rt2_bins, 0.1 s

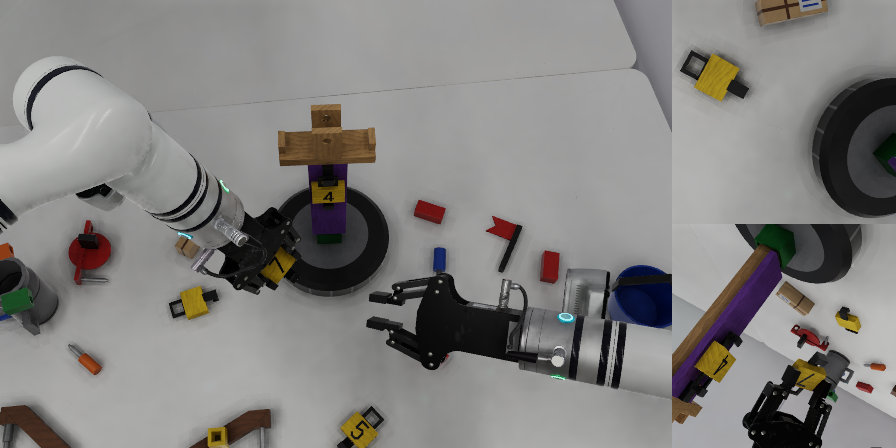R 305 -99 194, 39 88 -28, -81 18 -56, 20. L 386 3 152, 5 -34 -94, 67 -69 28, 35. Camera 93 -28 799, 46 -5 -89, -11 -99 0

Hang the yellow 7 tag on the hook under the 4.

0 124 123 130 126 124 129 181 128 125 126 144 108 99 158
